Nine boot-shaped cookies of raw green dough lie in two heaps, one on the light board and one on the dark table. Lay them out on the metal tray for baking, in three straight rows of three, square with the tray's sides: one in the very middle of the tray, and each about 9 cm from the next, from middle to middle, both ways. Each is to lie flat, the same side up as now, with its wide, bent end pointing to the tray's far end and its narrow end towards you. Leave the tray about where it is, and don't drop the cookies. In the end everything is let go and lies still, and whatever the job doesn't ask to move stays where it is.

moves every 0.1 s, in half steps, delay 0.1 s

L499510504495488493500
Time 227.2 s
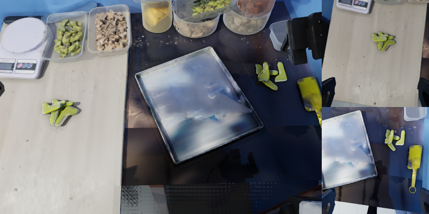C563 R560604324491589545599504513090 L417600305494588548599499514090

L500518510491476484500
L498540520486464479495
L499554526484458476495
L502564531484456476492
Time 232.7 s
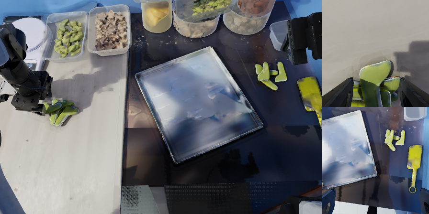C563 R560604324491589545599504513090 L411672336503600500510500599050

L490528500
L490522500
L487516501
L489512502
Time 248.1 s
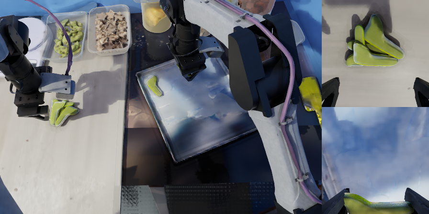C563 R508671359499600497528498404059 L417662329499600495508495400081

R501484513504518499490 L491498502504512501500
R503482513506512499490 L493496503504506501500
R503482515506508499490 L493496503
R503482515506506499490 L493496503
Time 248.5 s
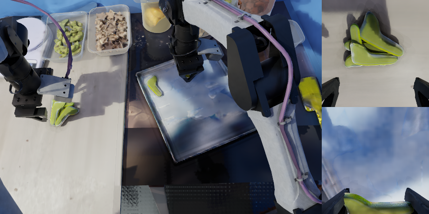C563 R508671359499600497522497402059 L416662329498600496504496400081

R503482513506504499490 L496496501
R506486509 L498498502
R507492504
R507494504
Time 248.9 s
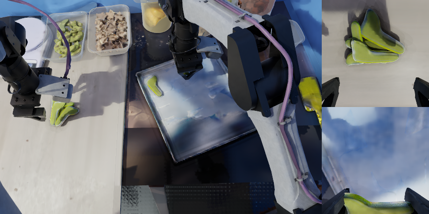C563 R507670360499600499520499402059 L415662329498600497503497400081

R504494503
R504496501
R500496500
hold
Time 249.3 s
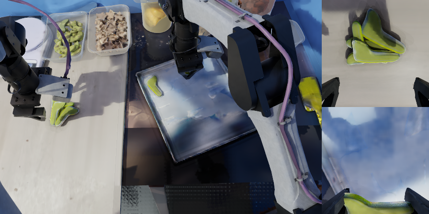C563 R508669361500600499520500402059 L415662330498600497503497400081

R500496500
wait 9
R500512500 L506520499500514498500
R500524500 L512534500500526500500
R500526498 L512534500500528500500
R500530500 L512532509502532498500
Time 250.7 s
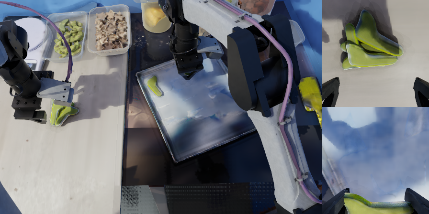C563 R508671360500600499520499402059 L416665328498600496497496400081

R497528504 L514530511502534498500
R497526504 L516534510500534500500
R497522504 L517530508498528500500
R500526502 L513532505498520500500
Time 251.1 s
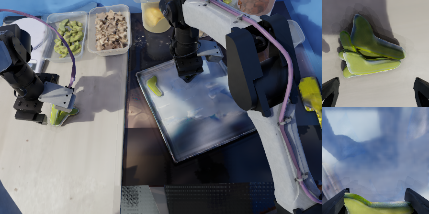C563 R508674360500600499520499402059 L417667329497600499484499401081

R500526502 L510536502496512499500
R500532500 L506542499496508499500
R500534500 L508542500494506499500
R500534500 L506540499494506499500
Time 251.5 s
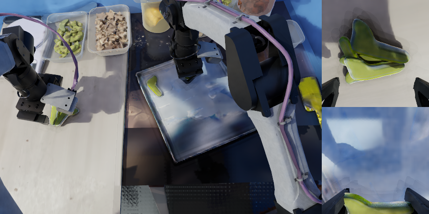C563 R508675360500600500520500402059 L417669330497600500480499402081

R500530500 L506534499494504499500
R500526498 L507528497496504499500
R500524498 L509524498496504497500
R501524496 L507524497494504499500
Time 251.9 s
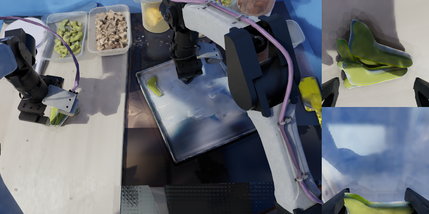C563 R508676361499600501520501402059 L417671329497600500480499402081

R501524496 L506520499496504499500
R501524494 L506520499496504499500
R501520496 L508516500496504499500
R501518496 L506512499
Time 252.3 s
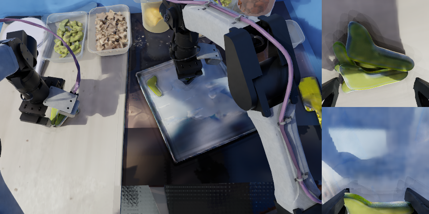C563 R508677361499600501520501402059 L417673329497600499479498402081

R501514496 L504506499
R500508498
hold
hold
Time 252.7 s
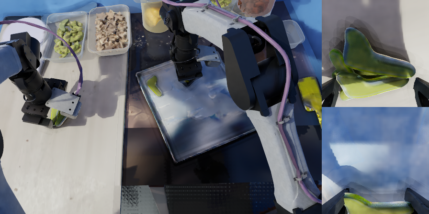C563 R508679360500600500520500402059 L418674329498600498478497402081

hold
R500500500498498500517 L500498502500500498472
R500500500498498500517 L500498502500500498472
R500498500500498500512 L500498502500500500484
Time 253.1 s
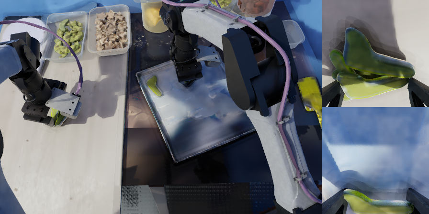C563 R508679360500600499520499402074 L418674329498600498478497402065

R498494502 L500498502500500500488
R500494502 L500498502500500500488
R500494502 L500498502500500500488
R500470502 L500476500
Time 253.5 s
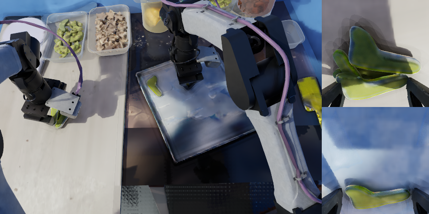C563 R508679360500600499521499402074 L418673330498600498478498402065

R498446502 L500452498
R508426500502484500500 L513440497498492500490
R519414498500470500500 L526434493500486500490
R535420491500456500500 L549448490500482500490
